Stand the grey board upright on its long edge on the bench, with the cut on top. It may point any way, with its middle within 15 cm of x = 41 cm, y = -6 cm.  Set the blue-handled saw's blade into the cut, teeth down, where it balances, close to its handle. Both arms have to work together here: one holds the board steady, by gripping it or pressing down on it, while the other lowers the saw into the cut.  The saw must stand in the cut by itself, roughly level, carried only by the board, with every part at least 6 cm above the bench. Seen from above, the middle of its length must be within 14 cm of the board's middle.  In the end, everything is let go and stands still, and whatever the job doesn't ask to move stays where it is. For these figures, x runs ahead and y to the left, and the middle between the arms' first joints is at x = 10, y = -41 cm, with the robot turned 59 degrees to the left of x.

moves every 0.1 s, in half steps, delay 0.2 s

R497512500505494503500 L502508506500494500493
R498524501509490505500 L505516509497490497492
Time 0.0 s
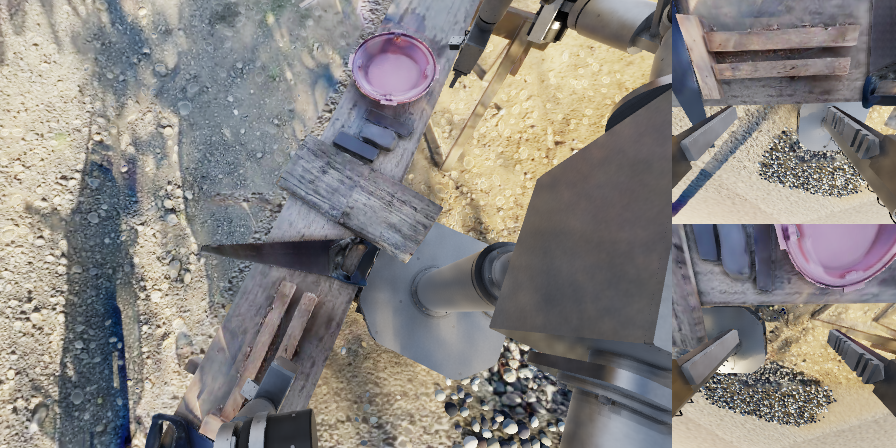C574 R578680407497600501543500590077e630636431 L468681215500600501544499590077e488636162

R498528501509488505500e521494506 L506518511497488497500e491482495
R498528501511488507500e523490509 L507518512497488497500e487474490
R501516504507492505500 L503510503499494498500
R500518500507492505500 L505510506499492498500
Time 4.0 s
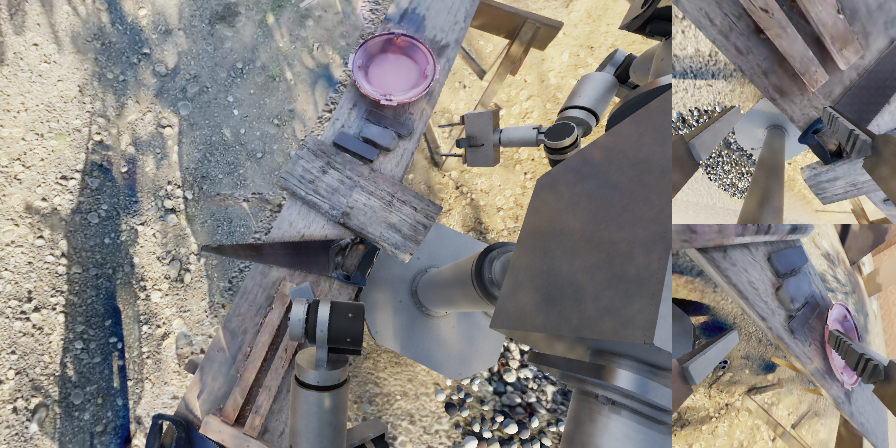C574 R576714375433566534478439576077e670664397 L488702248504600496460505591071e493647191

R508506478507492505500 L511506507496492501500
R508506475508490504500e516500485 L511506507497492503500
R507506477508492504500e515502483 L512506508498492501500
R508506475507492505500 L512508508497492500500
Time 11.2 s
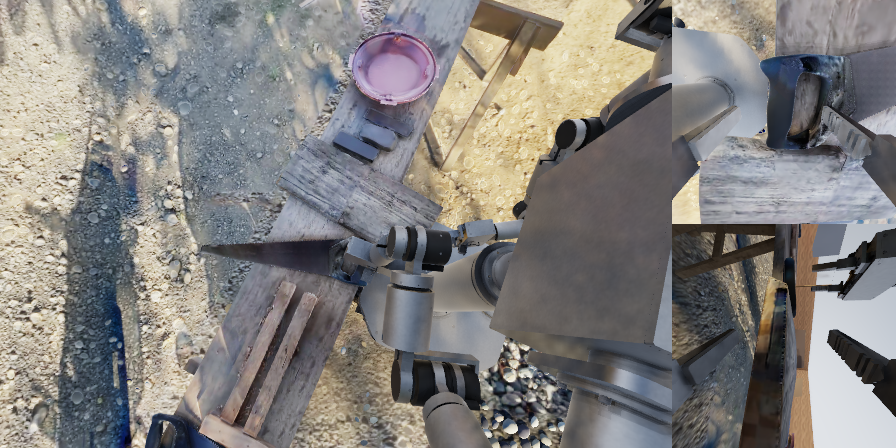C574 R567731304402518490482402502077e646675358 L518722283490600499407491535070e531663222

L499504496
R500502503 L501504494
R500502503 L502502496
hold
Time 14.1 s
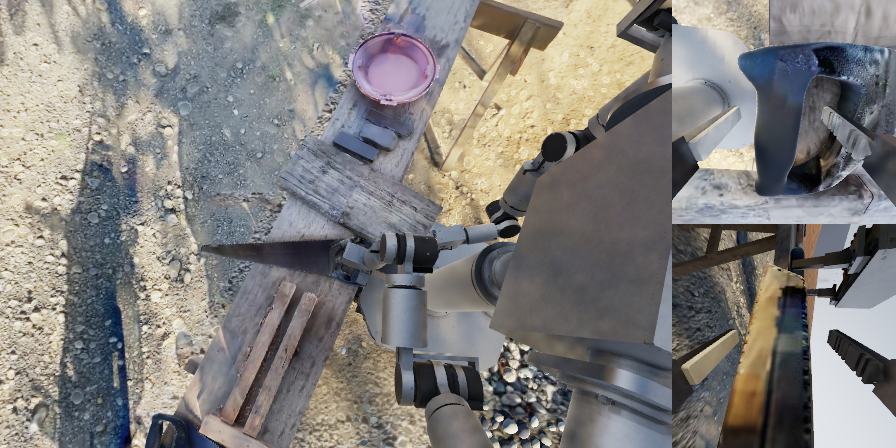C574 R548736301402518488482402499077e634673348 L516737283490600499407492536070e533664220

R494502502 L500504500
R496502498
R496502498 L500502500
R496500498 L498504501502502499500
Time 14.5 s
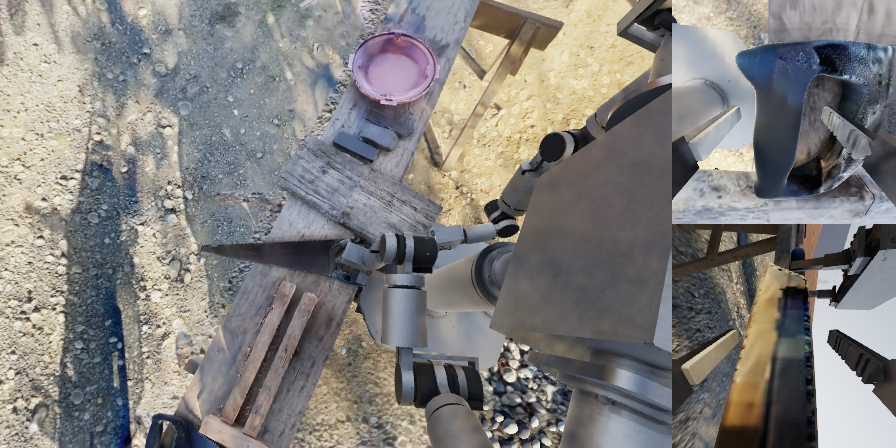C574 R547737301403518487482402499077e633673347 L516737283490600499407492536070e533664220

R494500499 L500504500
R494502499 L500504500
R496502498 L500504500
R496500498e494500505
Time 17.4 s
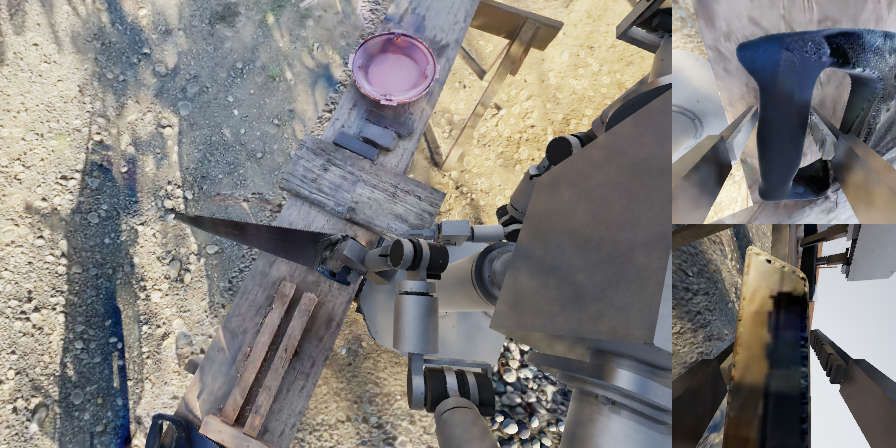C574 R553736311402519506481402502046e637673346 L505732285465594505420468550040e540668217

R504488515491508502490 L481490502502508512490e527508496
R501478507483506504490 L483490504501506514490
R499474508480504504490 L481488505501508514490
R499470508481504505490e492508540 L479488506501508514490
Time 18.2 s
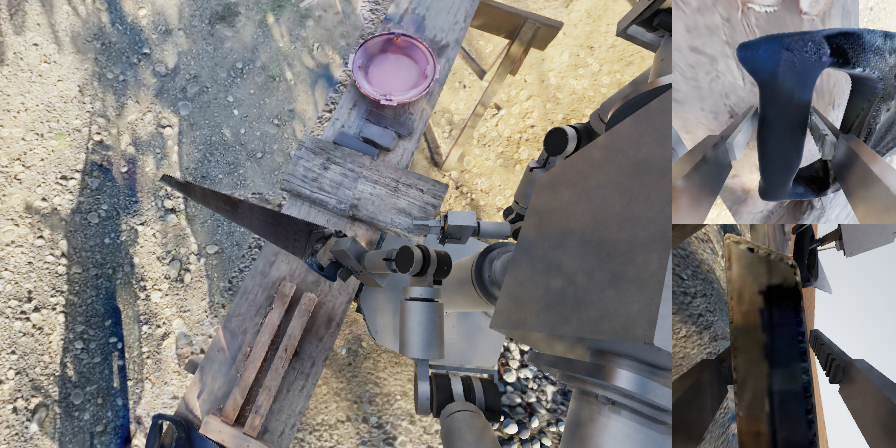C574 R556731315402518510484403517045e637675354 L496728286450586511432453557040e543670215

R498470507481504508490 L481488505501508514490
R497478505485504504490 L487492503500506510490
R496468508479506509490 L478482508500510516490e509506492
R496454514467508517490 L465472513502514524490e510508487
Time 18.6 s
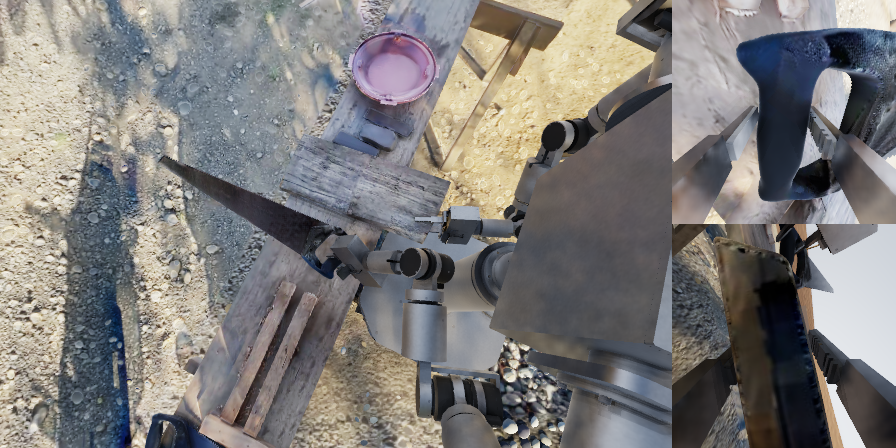C574 R555726315402515510488404526043e637675357 L494726288443581514440448561040e543671213

R495450517465508518490 L462468513503516529490
R497452518468510518490 L463466515501516530490
R496454521468512518490 L463462515498516530490
R496456521468510518490 L464458516497516528490e503506487
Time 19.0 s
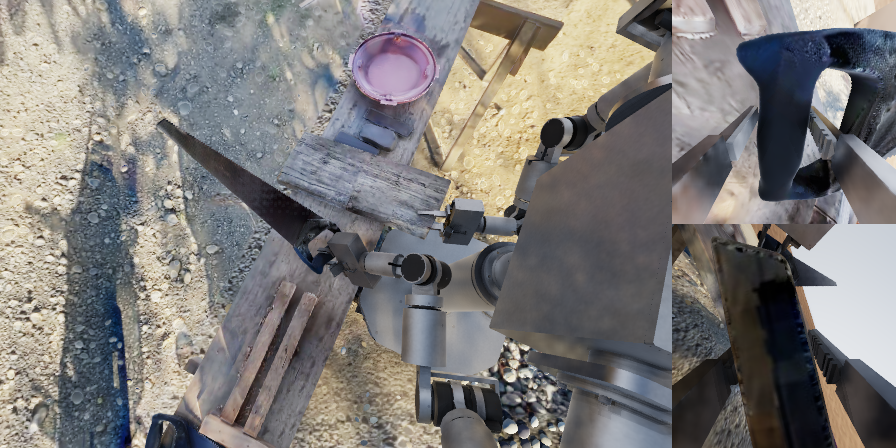C574 R555716318401505513502412548042e637675359 L486720290430568522459437566040e543672210

R498458523467510519490 L467454519497516528490e511506491
R499460524468512518490 L470452520497516528490
R501462527468512518490 L471450521493516529490
R503464529470512517490 L474446521490516529490
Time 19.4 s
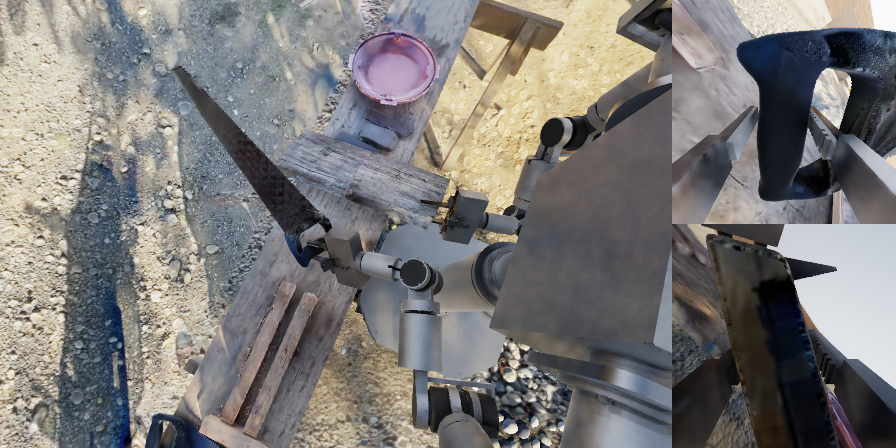C574 R554707323403495522519430569041e637675359 L478709295420551531485433572040e541673208

R502472524476508512490 L483458517491512520490e514500504
R501482520481506508490 L489470512493506513490e529504507
R502484519484506508490 L492476509493504511490
R502484519484504508490 L493476511493506513490
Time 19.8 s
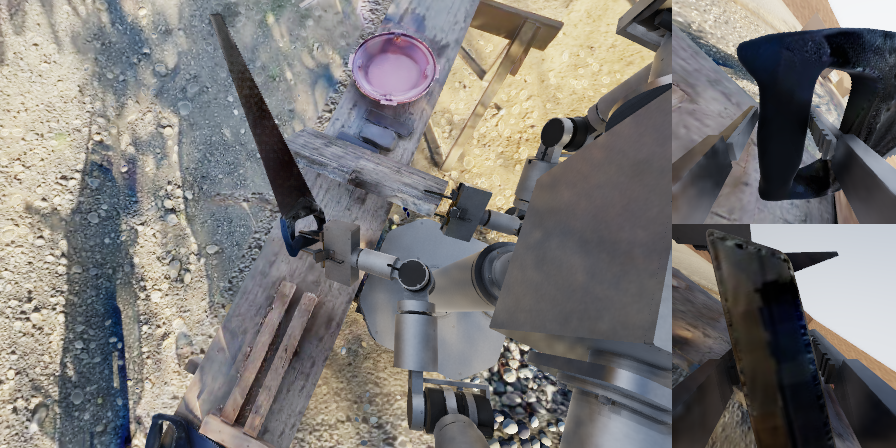C574 R555703327404492528527443577040e637675359 L475702297416542534500437578040e540672208

R502490512490502503490 L495484507496504508490
R503490513488502504490 L497484505495504507490e517500505
R504486520481504508490 L498476510492504512490e519500508
R503486523479504509490 L500470513491504515490
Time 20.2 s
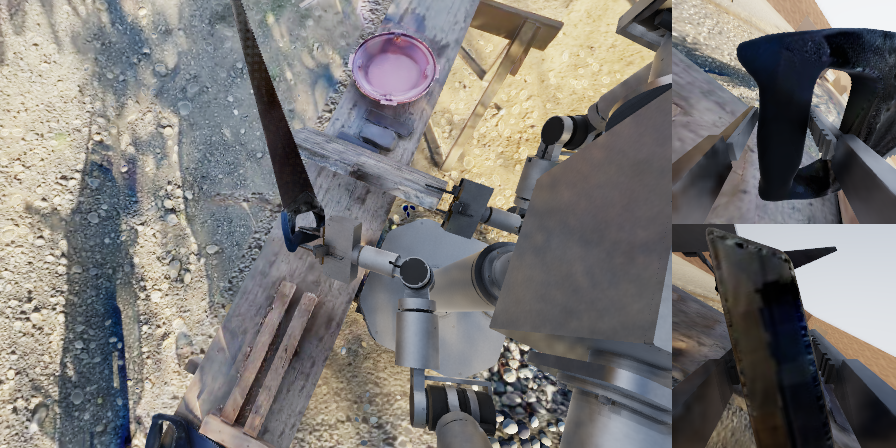C574 R556700330405491530531451581040e638675360 L473697299414537535508442581040e541672209

R504488520482504507490 L498476510492504512490
R505488522482504507490 L498476510492504512490
R506488526478502508490 L499474511490506513490
R507486528478502508490 L500472510489506514490e511498507
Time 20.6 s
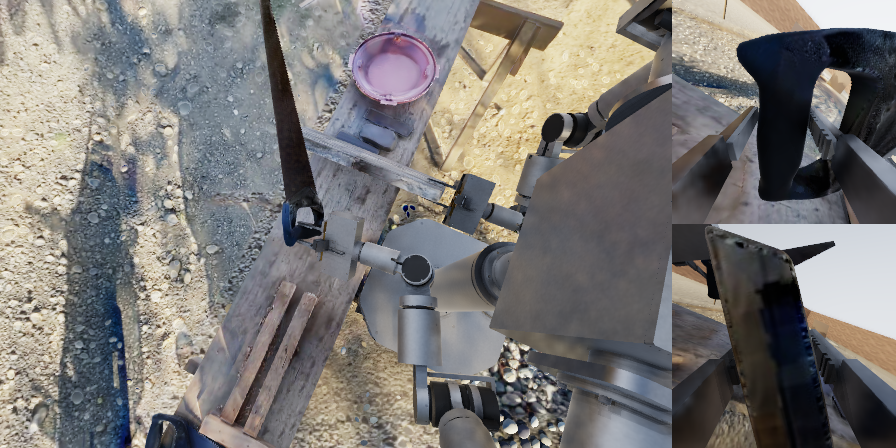C574 R557698333407490534535464586040e638676363 L473692302412532536516449584040e542672211

R505490522487504506490 L501482507493504511490e517500505
R506492523485502507490 L504484507495504509490
R507492528481502508490 L503476510490504513490
R508492529479502506490 L503474510489504514490
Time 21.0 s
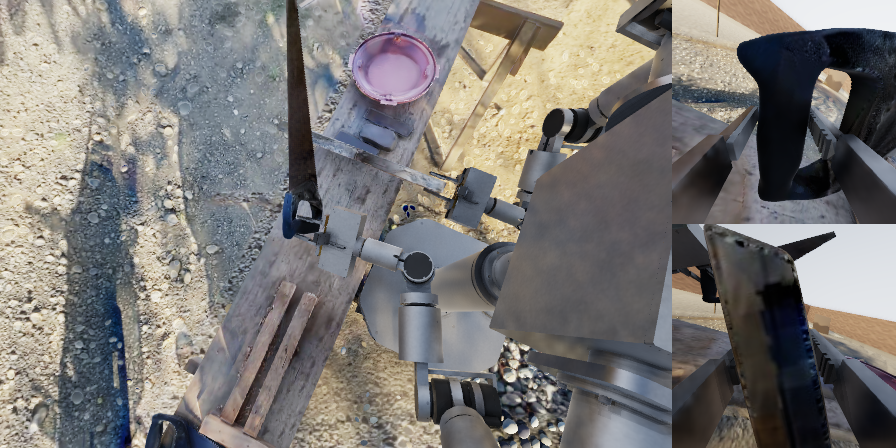C574 R558696338407490536537477590040e640676366 L473688303411526537524457587040e543671212

R506492523485502504490 L501482507492502509490
R504494520485502507490 L504482507490502510490e511498507
R504494520481502508490e519500508 L506474511489504514490e513500507
R504494520481502508490e522500511 L507474512490506516490
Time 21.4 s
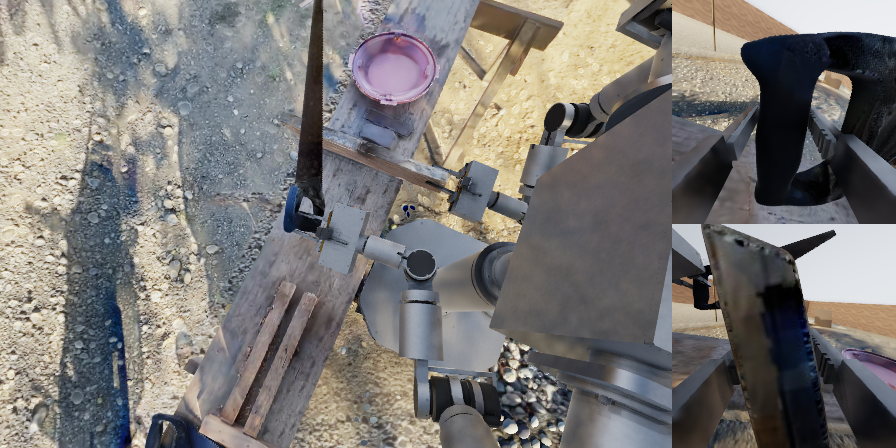C574 R560695342408490538539489591039e642676369 L474683306409520537530468590040e542671213

R499494511482502507490 L507476512488506517490
R493496501482500507490 L509476511485504517490
R490496498484500508490 L509474511487504516490
R488496489489500506490 L510478510491504515490e514500504
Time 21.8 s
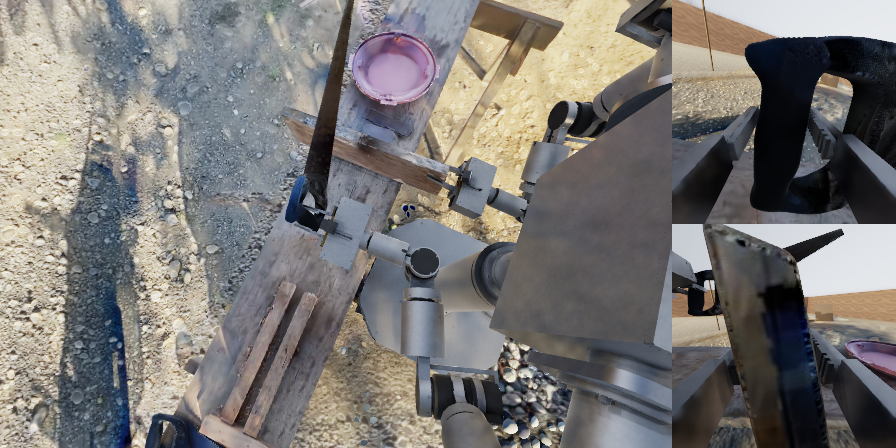C574 R560695345409491541540503591039e643676370 L476678308409513539537482591039e543670214

R485494481494500502490 L509482508493502513490e515500503
R482494478496498501490 L509482508490502513490
R484496480 L508482506492504512490
R484494480 L508484506492504512490
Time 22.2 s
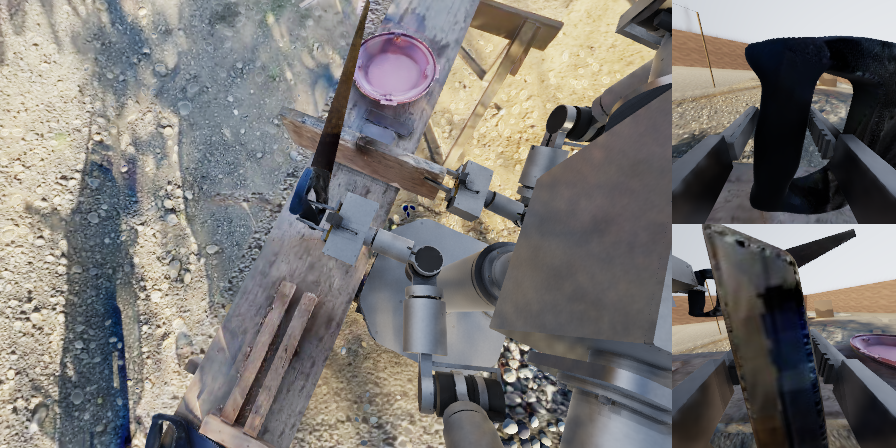C574 R557695342409491541540507591040e641676366 L478674310409507541540493591039e544670215

R484494480497498503490 L509484508490502513490
R482494481 L509482508492502512490
R484494480 L509482508493504511490
R485496481 L511484507492504512490
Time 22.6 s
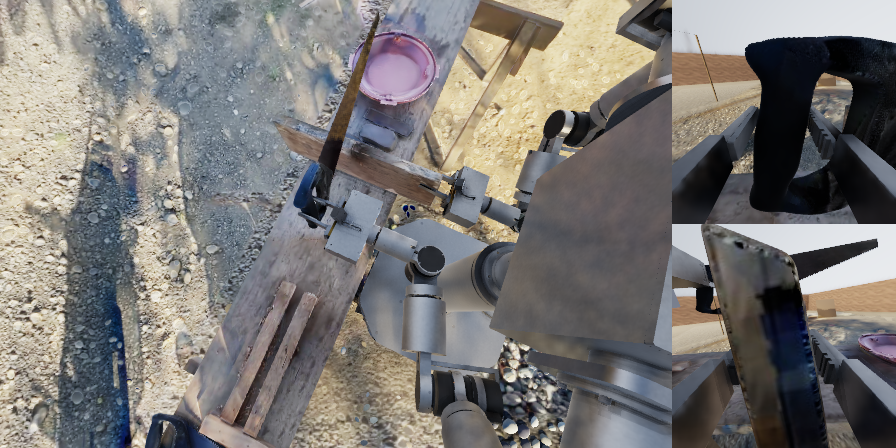C574 R554695337409491540539508592040e639675363 L480671312410501543543504590039e543670216

R486496483497498503490 L511484507490502513490e510502500
R487496484 L511484507492502512490e511502501
R489496486 L511486507493502511490
R492494494 L505492503495502507490
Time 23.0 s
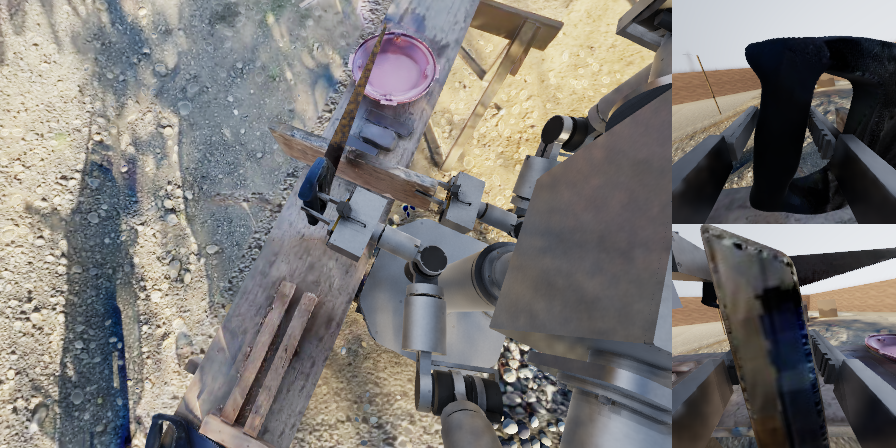C574 R551695333408490539538508592040e637675359 L482667313411495545544516588039e543670216

R496500495497498503490 L507492502495502507490
R502506496498498504490 L508490504496502508490
R502506496499500506490 L509490505496502508490
R502504496 L508490504495502509490
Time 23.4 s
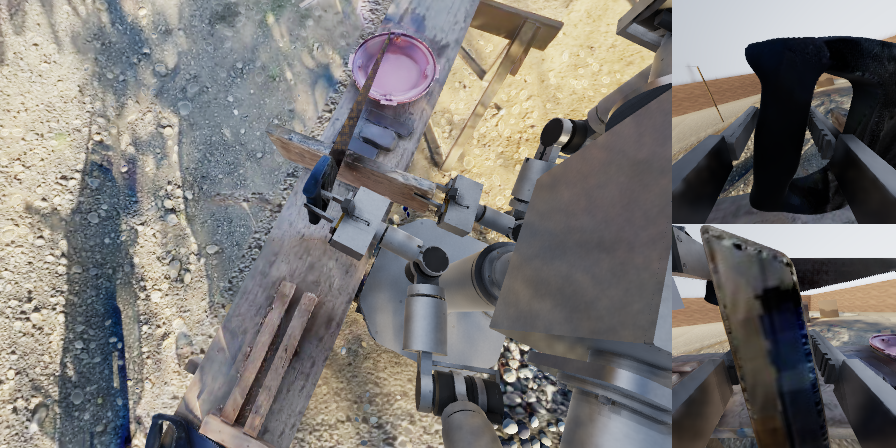C574 R550696332408489538537508592040e636675357 L483666314412493546544522587039e543670216

R502502496500500503490 L507490505496502508490
R502502499 L507492505497502505490e513502500
R500502500498500504490 L504494502498500504490e514504499
L506494501498500504490
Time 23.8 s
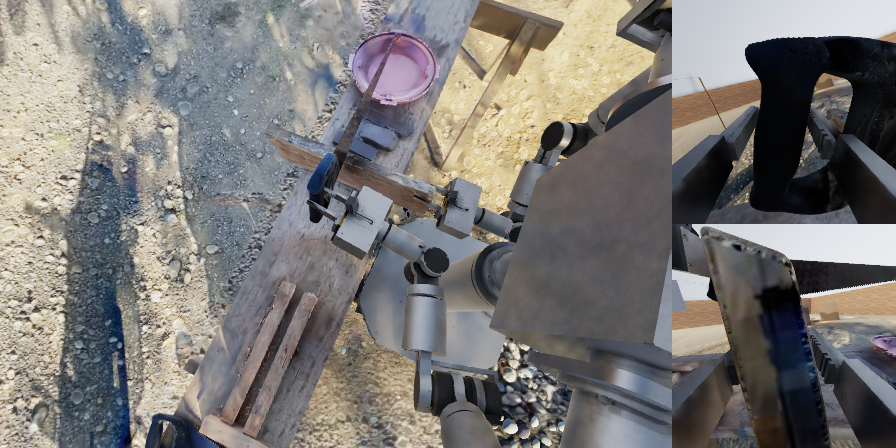C574 R551697331408487538537508593040e636674355 L485663315413489548543528586039e543670216

L504494502497502505490
R500496500 L504494502
R500496500 L504494502498500504490
L505496503
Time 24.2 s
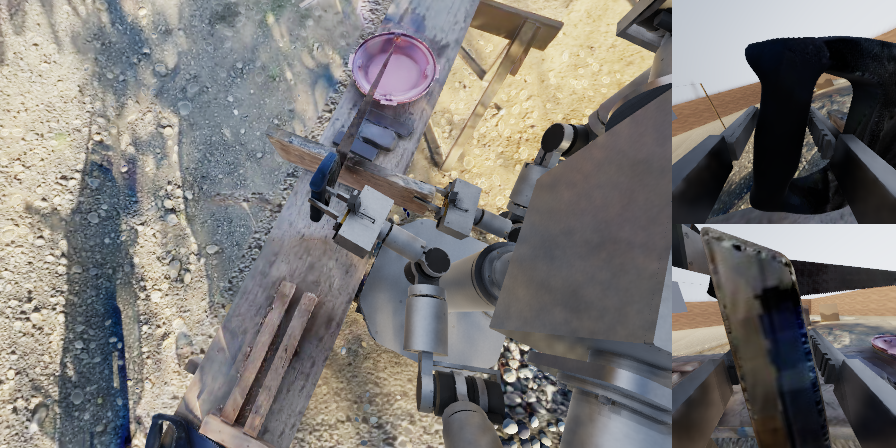C574 R551698331408486538537509593040e636674354 L486663315413488549543532584039e544670216

L504496502500502503490
L503494500498502504490
L503494500e512502498
L504496502500500503490e513502500
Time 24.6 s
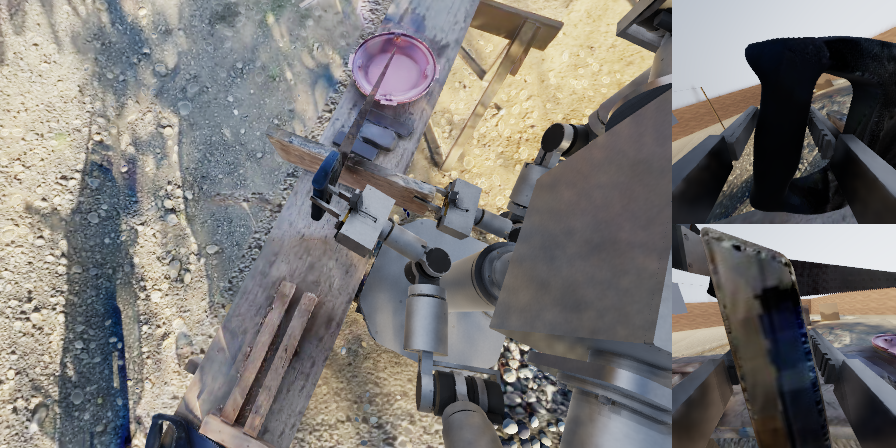C574 R551697331408486538537509592040e636674354 L487662316414486550543535583039e544670216

L504496502
L504496502498500501490
L504496502497502503490
L503496500
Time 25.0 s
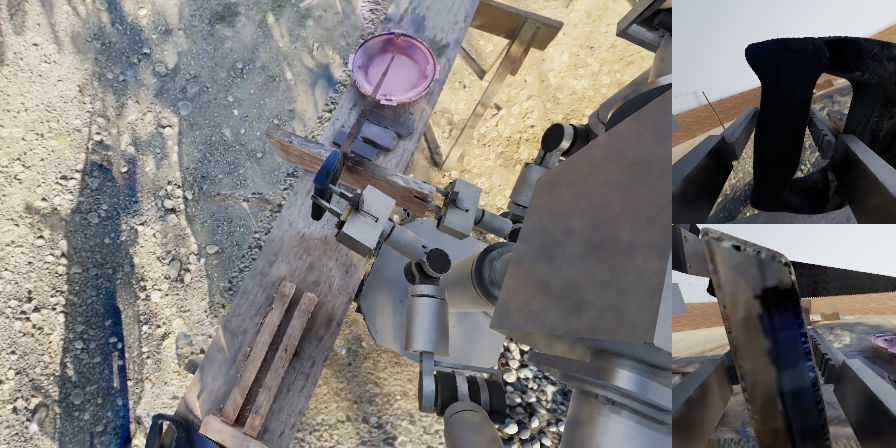C574 R551697331408486538537509592040e636674354 L488662316415485550542537583039e544670216

L503496500500500503490
L504496502498500504490
hold
hold
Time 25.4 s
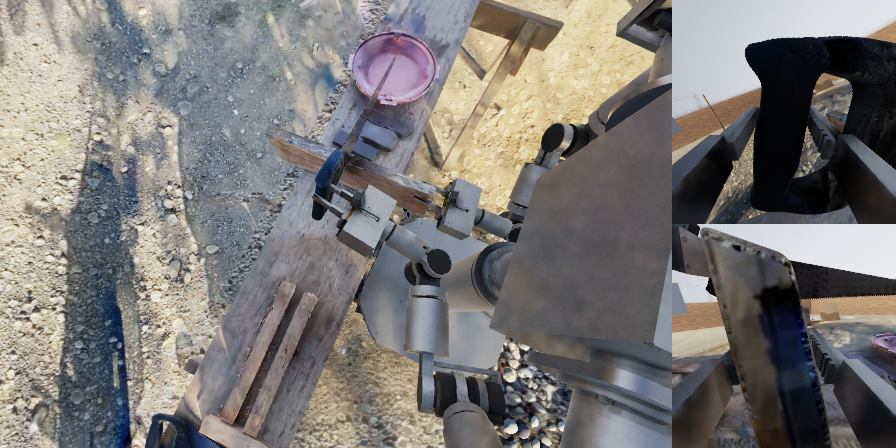C574 R551697331408486538537509592040e636674354 L488661317415484551542539582039e544670215

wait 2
R500500500496500501490
R500502500493500504490
R500502500489500506490
R502502499488500504490
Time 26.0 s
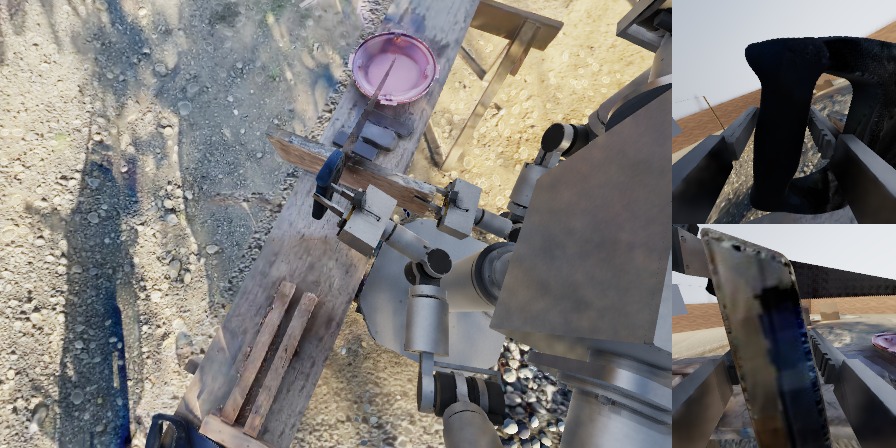C574 R551697331409486538537512592040e636674353 L488661317415484551542540582039e544670215

R503504500493500504490
R503504500
R503504500
R503504500
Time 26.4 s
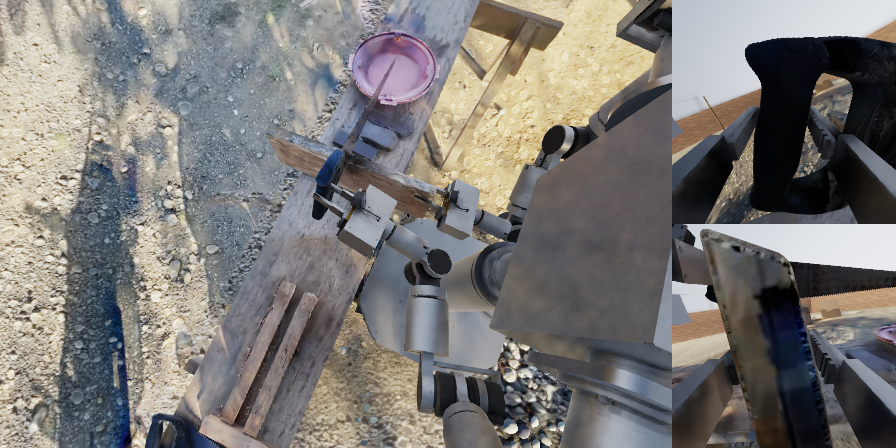C574 R551698331409485539536518591040e636674352 L488661317415484551542540582039e544670215

R503504500501500502490
R503504500
R503504500
hold
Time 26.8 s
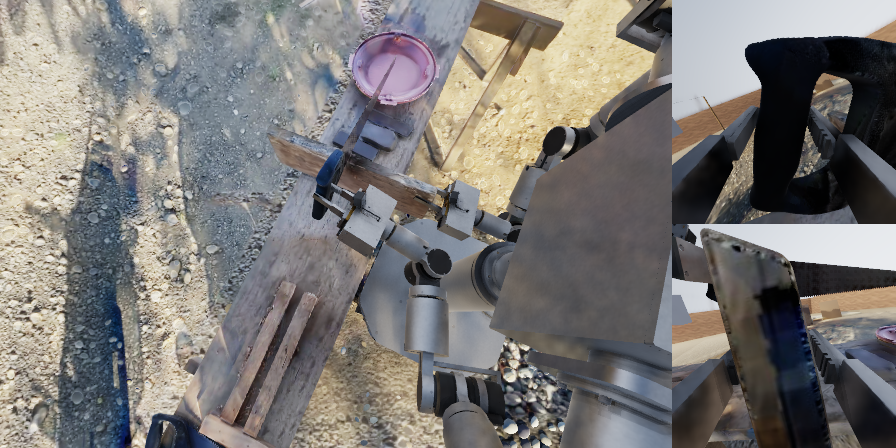C574 R551699331409484538536517592040e636674351 L488661317415484551542540582039e544670215

R500504500
R502504499501500502490
R503504500
R501504502
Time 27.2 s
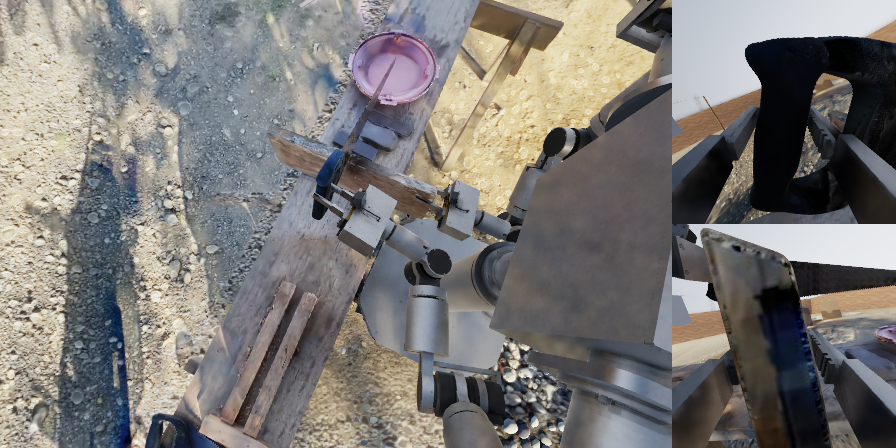C574 R552700331409484538536517592040e636674350 L488661317415484551542540582039e544670215

R500504500
R500504500
R500504500
R500506500
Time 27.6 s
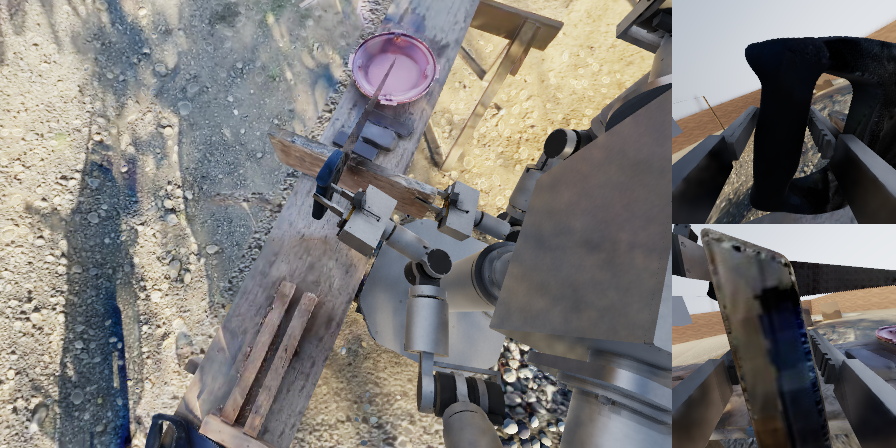C574 R552700331409483538536518592040e636673349 L488661317415484551542540582039e544670215

R498506501
R500506500
R500506500
R500506500
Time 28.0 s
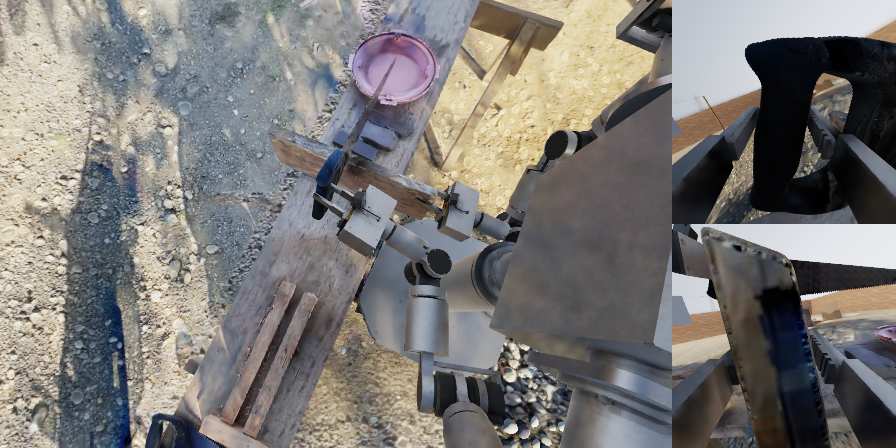C574 R552701330409483538536518592040e636673348 L488661317415484551542540582039e544670215

R500500500
hold
hold
hold
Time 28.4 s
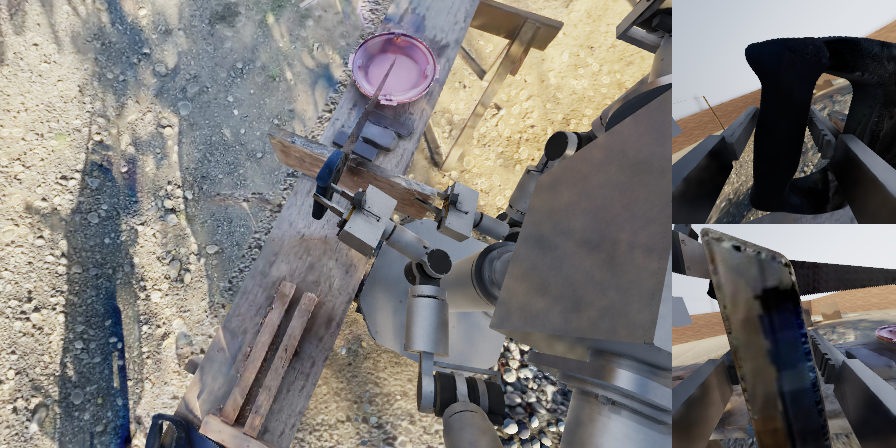C574 R552701330409483538536518592040e636673348 L488661317415484551542540582039e544670215

hold
L498502501
L497502503502500499490
L498502504
L498502504502500499490
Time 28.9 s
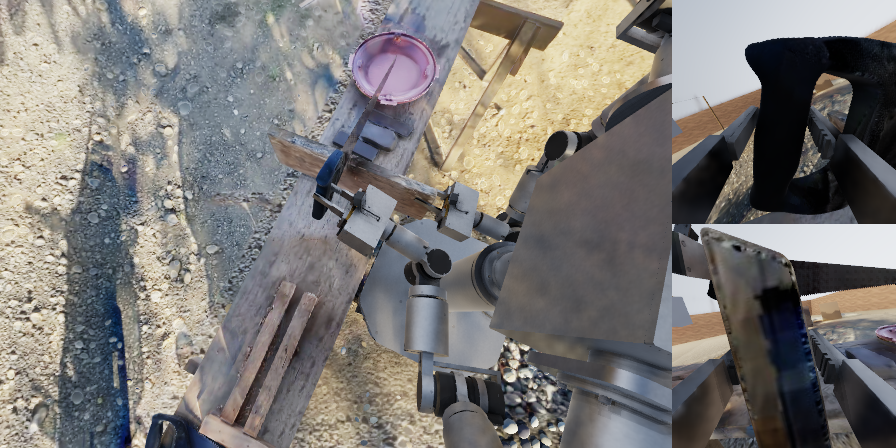C574 R552701330409483539536518592040e636673348 L488661317415484551542539582039e544670216

L498502504
L497502503502500499490
L497502503
L498502504502500499490
